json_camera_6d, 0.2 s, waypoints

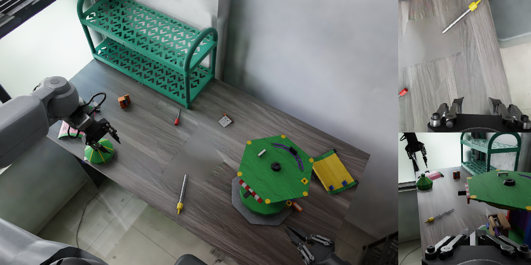R 236 258 855, -57 -39 72, 78 -53 33, 12. L -276 46 1040, 29 48 83, -68 71 -17, 43. Camera 1073, 0 -52 -86
{"right": {"position": [0.236, 0.258, 0.855], "rotation": [-0.252, -0.754, -0.606, 0.784, -0.526, 0.329], "gripper": 0.012}, "left": {"position": [-0.276, 0.046, 1.040], "rotation": [0.669, 0.518, -0.533, -0.683, 0.712, -0.166], "gripper": 0.043}}

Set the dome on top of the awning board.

{"right": {"position": [0.237, 0.258, 0.855], "rotation": [-0.254, -0.752, -0.608, 0.784, -0.528, 0.326], "gripper": 0.012}, "left": {"position": [-0.323, 0.027, 1.062], "rotation": [0.710, 0.584, -0.393, -0.702, 0.630, -0.333], "gripper": 0.043}}
